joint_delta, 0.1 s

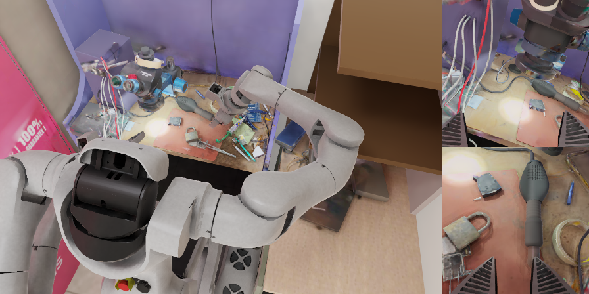R joints 3 -42 -81 -106 52 -60 19, 562 16 68, 27 41 -87, 94 -28 16, 46. L joints 142 -18 -10 -167 -17 32 -10, 344 272 146, 91 3 -41, 17 -94 30, 119. Camera -215 -220 993, 57 16 -80, 26 -96 0

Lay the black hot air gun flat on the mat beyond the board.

R493538507559493525492507 L500500500500500500500499
